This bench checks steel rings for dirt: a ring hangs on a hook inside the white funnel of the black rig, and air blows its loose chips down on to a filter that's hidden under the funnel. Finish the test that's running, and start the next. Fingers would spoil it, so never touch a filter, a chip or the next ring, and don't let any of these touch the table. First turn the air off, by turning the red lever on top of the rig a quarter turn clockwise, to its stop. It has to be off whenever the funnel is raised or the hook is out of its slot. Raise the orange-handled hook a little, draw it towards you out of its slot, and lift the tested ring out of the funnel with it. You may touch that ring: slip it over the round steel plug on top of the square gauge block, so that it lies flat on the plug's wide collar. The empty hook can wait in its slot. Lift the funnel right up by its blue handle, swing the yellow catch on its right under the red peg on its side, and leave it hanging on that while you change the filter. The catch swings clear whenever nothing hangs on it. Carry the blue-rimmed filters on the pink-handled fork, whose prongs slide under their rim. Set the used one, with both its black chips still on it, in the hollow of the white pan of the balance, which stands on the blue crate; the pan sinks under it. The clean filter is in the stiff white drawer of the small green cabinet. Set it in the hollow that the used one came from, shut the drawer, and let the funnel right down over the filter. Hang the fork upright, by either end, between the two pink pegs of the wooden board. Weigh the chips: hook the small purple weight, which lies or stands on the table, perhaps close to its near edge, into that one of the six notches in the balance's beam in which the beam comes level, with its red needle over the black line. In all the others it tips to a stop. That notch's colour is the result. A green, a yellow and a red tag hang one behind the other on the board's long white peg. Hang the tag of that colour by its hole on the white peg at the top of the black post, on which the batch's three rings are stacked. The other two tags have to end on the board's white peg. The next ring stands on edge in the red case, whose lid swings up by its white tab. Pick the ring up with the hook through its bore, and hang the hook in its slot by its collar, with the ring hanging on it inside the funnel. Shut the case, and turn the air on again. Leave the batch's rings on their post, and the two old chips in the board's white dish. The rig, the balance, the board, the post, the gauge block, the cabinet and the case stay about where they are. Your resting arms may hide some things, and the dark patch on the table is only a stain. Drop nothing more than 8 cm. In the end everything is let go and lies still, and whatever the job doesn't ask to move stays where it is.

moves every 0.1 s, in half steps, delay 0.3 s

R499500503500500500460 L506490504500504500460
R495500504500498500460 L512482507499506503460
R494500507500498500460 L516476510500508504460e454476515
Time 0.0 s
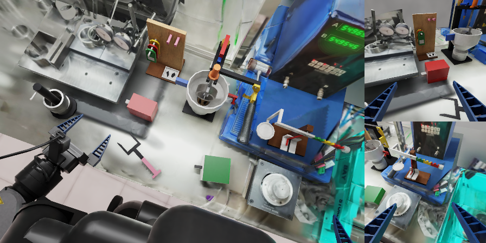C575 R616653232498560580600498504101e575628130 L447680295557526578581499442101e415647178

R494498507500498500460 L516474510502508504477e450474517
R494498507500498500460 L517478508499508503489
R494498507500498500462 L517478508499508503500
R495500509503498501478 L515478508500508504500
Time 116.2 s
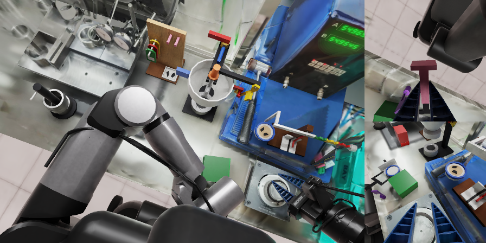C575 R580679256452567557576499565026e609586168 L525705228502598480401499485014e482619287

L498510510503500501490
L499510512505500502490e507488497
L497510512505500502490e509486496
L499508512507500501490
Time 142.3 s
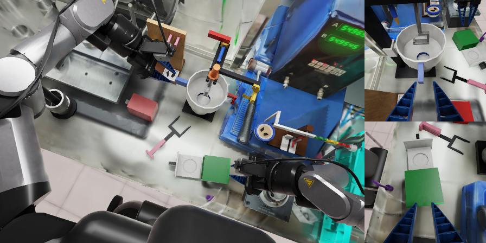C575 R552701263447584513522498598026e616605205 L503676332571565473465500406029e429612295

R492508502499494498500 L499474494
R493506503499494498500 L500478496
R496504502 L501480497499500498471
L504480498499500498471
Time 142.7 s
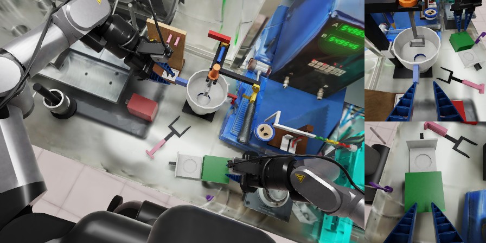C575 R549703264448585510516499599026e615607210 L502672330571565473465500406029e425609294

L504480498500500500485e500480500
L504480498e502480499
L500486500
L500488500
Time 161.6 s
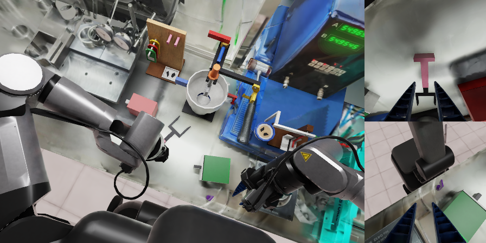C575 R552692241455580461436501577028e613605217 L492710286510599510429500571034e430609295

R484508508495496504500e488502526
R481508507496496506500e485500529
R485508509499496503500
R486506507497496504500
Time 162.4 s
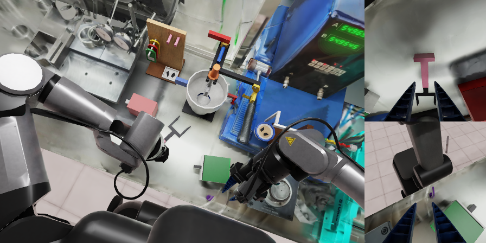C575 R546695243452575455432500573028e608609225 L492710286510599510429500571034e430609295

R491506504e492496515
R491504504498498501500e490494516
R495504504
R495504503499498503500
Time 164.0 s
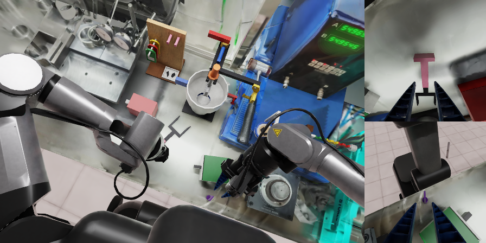C575 R539697245450571450429500571028e604612232 L492710286510599510429500571034e430609295

hold
hold
R500508509508488498540
R499512516513476494540
R499512521514472493540
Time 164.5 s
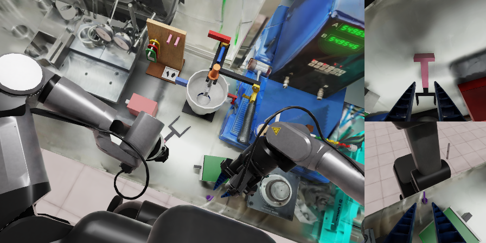C575 R540697245450571450429500571028e602611234 L492710286510599510429500571034e430609295

R499512521516472492539
R500512520516472492526
R497510517514472493510
R499512516514472493500
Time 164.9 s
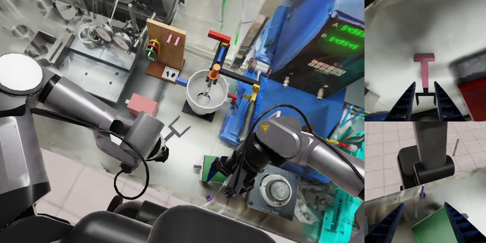C575 R540700249463578450417497556090e599611239 L492710286510599510429500571034e430609295

R500512518514472493500
R500512518514472491500
R500512518514472491500
R497512517514472493500
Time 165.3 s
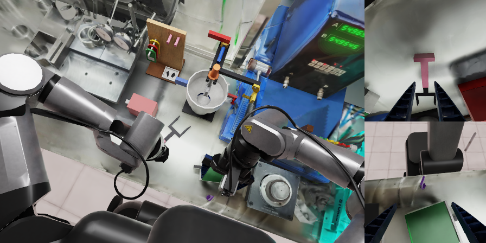C575 R540702253475584452409496540100e594609243 L492710286510599510429500571034e430609295

R498512519514472493500
R499514512509480496500
R498516505504490498500
R500518500
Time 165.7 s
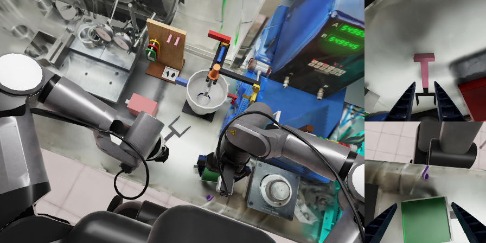C575 R540705257489590458402498521100e589608247 L492710286510599510429500571034e430609295

R500520500
R502520499
R502520499
R501514497500500500484
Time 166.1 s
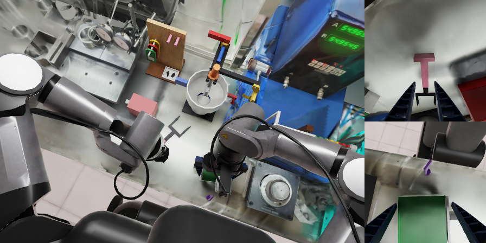C575 R540708258493592460401499514100e587609249 L492710286510599510429500571034e430609295

R499506498500500500484
R500502500500500500490
R500502500500500500490
R499502498500500500490
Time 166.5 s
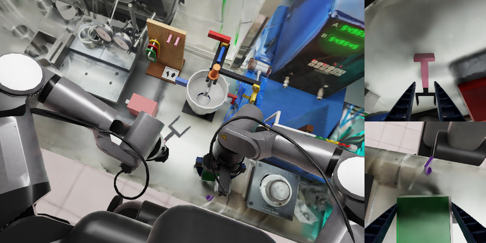C575 R540711258493592460401499514095e586611249 L492710286510599510429500571034e430609295

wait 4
R500502500500500500514
R500502500500500500507
R499500498500500500505
hold
hold
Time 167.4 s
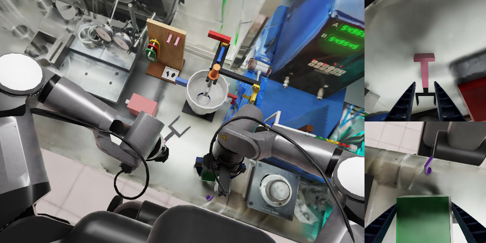C575 R540711258493592460401499514100e586611249 L492710286510599510429500571034e430609295

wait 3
R501466497498506501500
R501432493495510503500
R499446489490518507460
R498476486488526508460
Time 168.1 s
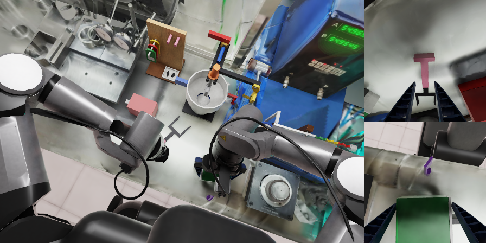C575 R540709257493591459401499516100e587610248 L492710286510599510429500571034e430609295

R501494488491520504460
R501496488491518504461
R498494486487522506474
R500496487489520505490
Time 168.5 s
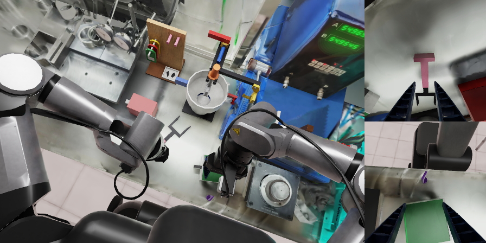C575 R540701254483588455404497529054e592607245 L492710286510599510429500571034e430609295

R501498488491518504500
R499496489491518504500
R499496489491518504500
R500498491493514503500
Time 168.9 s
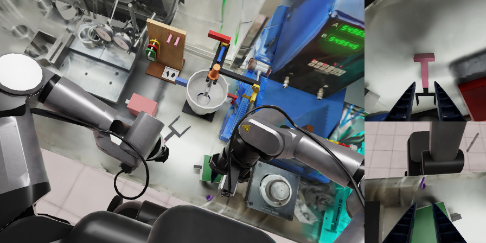C575 R539700252474583451410496543028e595609242 L492710286510599510429500571034e430609295

R500498491493514503500
R499498494494514505500
R499498494495512504500
R499498494495510503500
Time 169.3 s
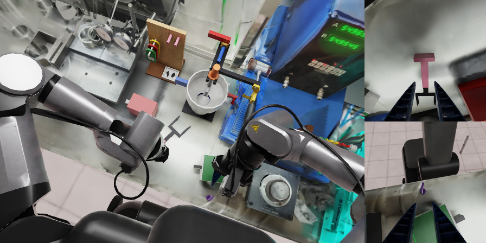C575 R539699249466580450415497552028e597610240 L492710286510599510429500571034e430609295

R499496494495510503500
R499498494495510503500
R500500496496506502500
R500500496496506502500
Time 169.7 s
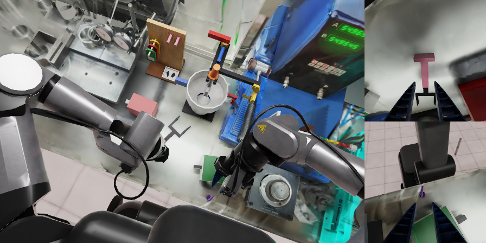C575 R539699248461577450419497558028e599610238 L492710286510599510429500571034e430609295

R500498496496508502500
R500498496495510503500
R499498494495510503500
R500498496495510503500
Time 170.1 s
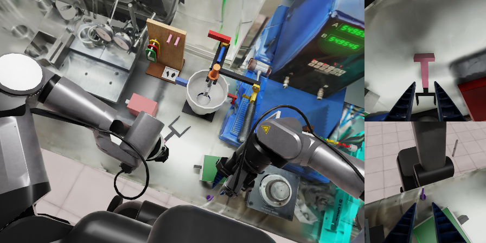C575 R539698247457575450422498563028e601611236 L492710286510599510429500571034e430609295

R499498494495510503500
R499498494495510503500
R500498496496506502500
hold
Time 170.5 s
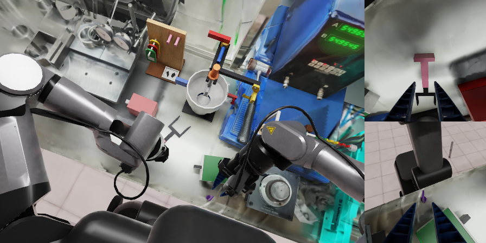C575 R539698246453573450426499567028e602611235 L492710286510599510429500571034e430609295

hold
hold
hold
R493506494
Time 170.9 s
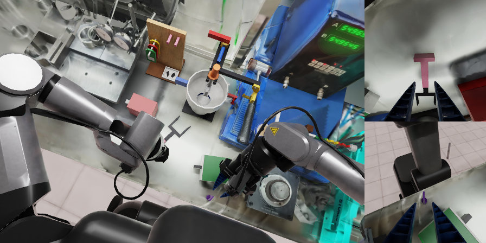C575 R539698245451571450428499570028e603612234 L492710286510599510429500571034e430609295

R489514490
R489518485
R488518484
R486518484
R487518486
R489518485
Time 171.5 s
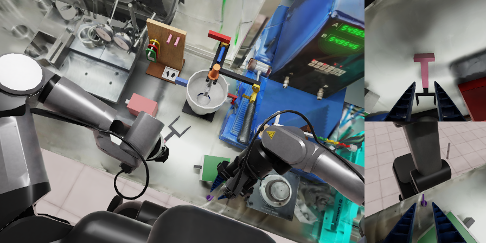C575 R537700243450571450429499570028e603613234 L492710286510599510429500571034e430609295

R488518484
R490512489501500502472e502516495
R496504495501500502472e504512494
R500500500500500500487
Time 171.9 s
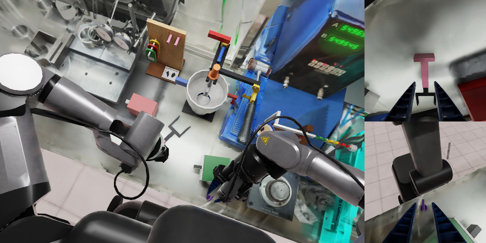C575 R535704241450571450429499570028e603615234 L492710286510599510429500571034e430609295

hold
hold
hold
hold
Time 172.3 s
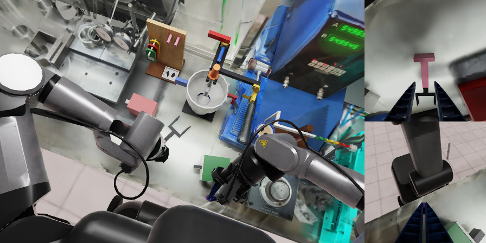C575 R534704240450571450429499570003e603616233 L492710286510599510429500571034e430609295

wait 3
R500466500
R500430500
R501414502
R501414502
R501450502
R501486502
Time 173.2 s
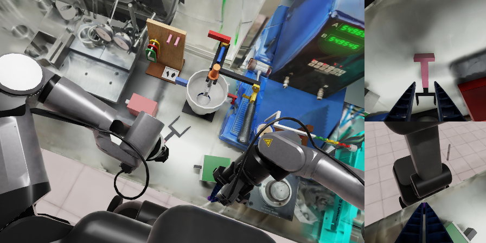C575 R534693240450571450429499570003e604611232 L492710286510599510429500571034e430609295

hold
hold
R499500498e502502499
R497500499500502500497e502504499
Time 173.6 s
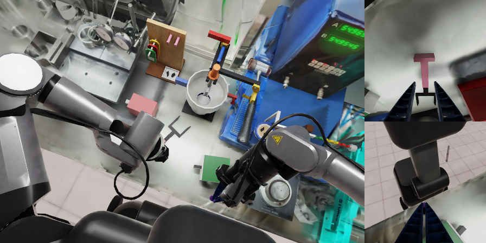C575 R534687240450571451429499570003e606606230 L492710286510599510429500571034e430609295

R496500500499504498497e503508496
R495502503498508496497e504512494
R491502504498510496497e506518493
R489502505498512496497e507520490
R489500505498514496497e507522488
R491502509499516494497e508526485
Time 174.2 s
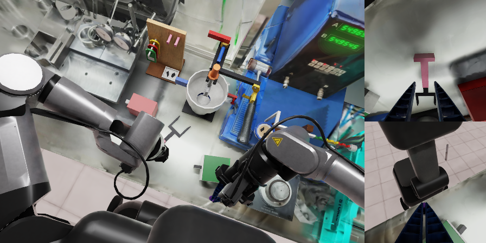C575 R533688241450572452432501574003e607608229 L492710286510599510429500571034e430609295

R491502513499520494497e509528482
R490500516499524494497e510530480
R492500521498528492497e511532475
R496498524500530491497e510532473
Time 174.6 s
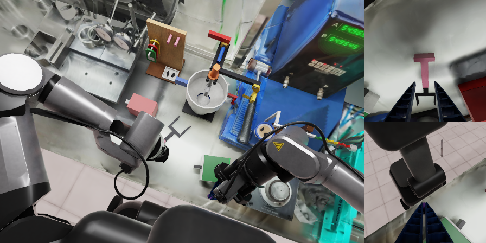C575 R532688242448574457440505580003e608612226 L492710286510599510429500571034e430609295

R500498529500534491497e510530469
R504498533501538493497e511530466
R511498537500540491497e511530462
R519496540500546491497e510530460
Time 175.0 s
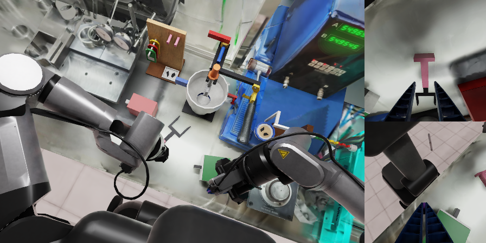C575 R531688248445578470463509592003e610619220 L492710286510599510429500571034e430609295

R524494542503548492497e510528456
R532492545501552493497e509526454
R542490547501556493497e507524453
R552490546501558493497e506522451
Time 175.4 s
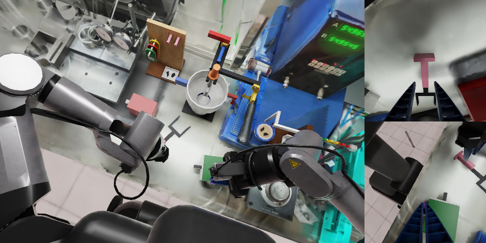C575 R535687257445583489496510599003e612625213 L492710286510599510429500571034e430609295

R560488543501560493497e505518449
R568484541504560494497e505514449
R573482539505560496497e504512447
R582482534505564496497e502510448
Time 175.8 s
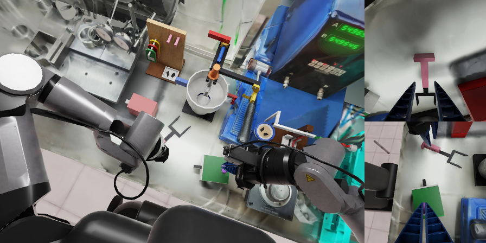C575 R546685267450586513539509592003e613629203 L492710286510599510429500571034e430609295

R587478530505564496497e500506449
R591474524505560497497e500502452
R593472520508558498497e499500450
R596470512510558498497e499498450
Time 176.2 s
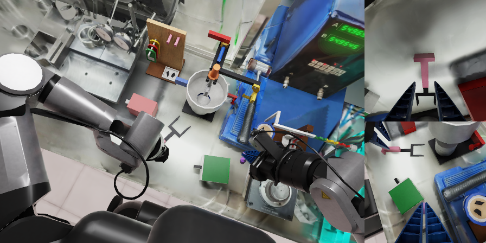C575 R563681275465587536576504564003e614631193 L492710286510599510429500571034e430609295

R594466507512556497497e498496453
R589464502512554497497e498494457
R585464498513550499497e497492461
R582464495513544499497e496492462
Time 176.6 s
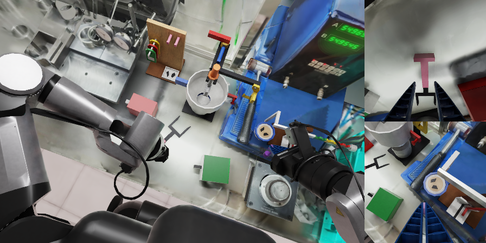C575 R582674279485584553596500527003e614631183 L492710286510599510429500571034e430609295

R575464491513540499497e496490467
R566462491513536499497e497490470
R559466490513532499497e497490475
R552468489510528498497e496490478
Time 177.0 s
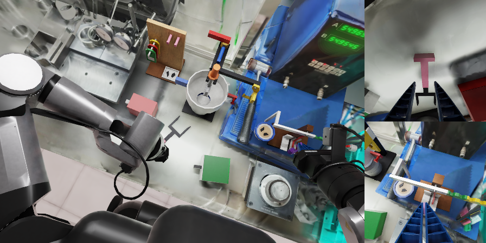C575 R597667278503579561600498497003e613629177 L492710286510599510429500571034e430609295

R541472489510524498497e497492484
R532476494508518498497e498494486
R522484494506512499497e497494488
R516490497504508498497e498496492
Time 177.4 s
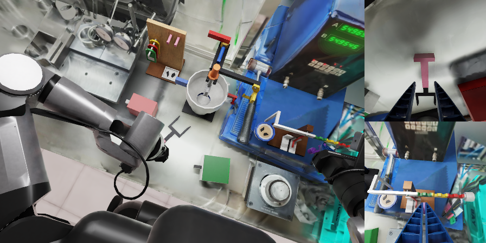C575 R610660276520573566596499472003e612627172 L492710286510599510429500571034e430609295

R505496497e498498496
hold
hold
hold
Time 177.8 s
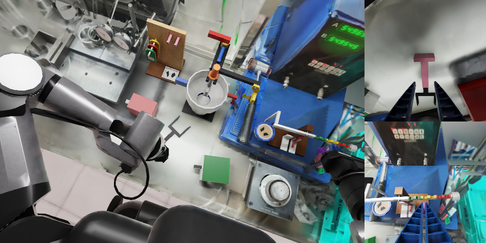C575 R613658276524571566594499467003e612626170 L492710286510599510429500571034e430609295

hold
hold
hold
hold
R503502507
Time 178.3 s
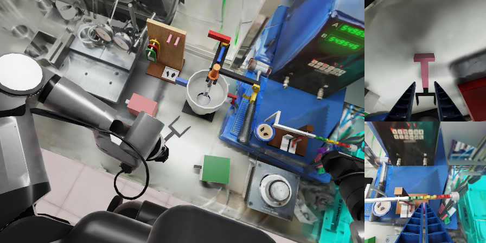C575 R613657276524571566594499466003e612626171 L492710286510599510429500571034e430609295

R506504517
R507502521
R507500519e511464508
R507498519e510460507
R509504515
R506506513
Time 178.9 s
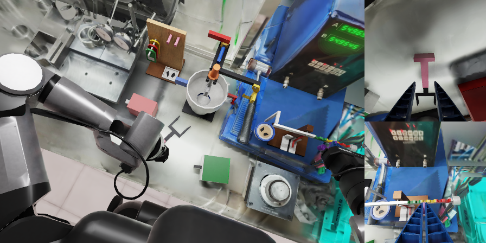C575 R614658279524571566594499466003e613625172 L492710286510599510429500571034e430609295

R504510509
R503512505
R501512502
R501512502
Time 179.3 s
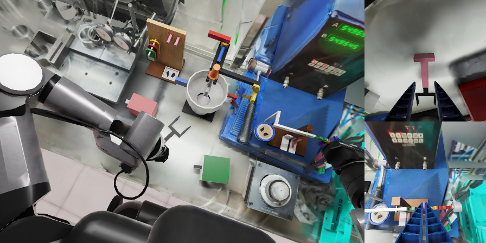C575 R615659282525571566594498466004e615620174 L492710286510599510429500571034e430609295

R502514499
R502514499
R500512500
R500510500
